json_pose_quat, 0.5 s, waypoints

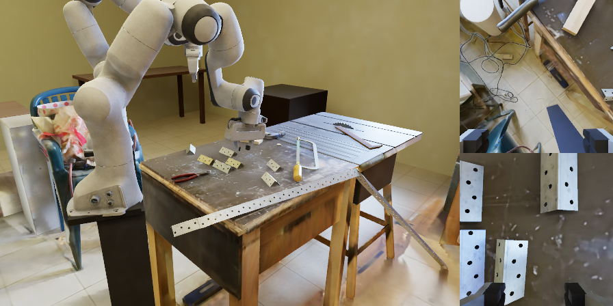R 496 -84 63, -17 -4 -98, 91 37 -18, 47. L 404 369 290, 0 0 -100, -28 -96 0, 77. Camera 42 -1251 521, 30 88 -36, 95 -32 0
{"right": {"position": [0.496, -0.084, 0.063], "rotation": [0.060, -0.556, -0.826, 0.066], "gripper": 0.047}, "left": {"position": [0.404, 0.369, 0.290], "rotation": [0.000, -0.990, 0.139, 0.000], "gripper": 0.077}}

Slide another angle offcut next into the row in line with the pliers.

{"right": {"position": [0.476, -0.107, 0.071], "rotation": [0.004, -0.557, -0.830, 0.003]}, "left": {"gripper": 0.078}}
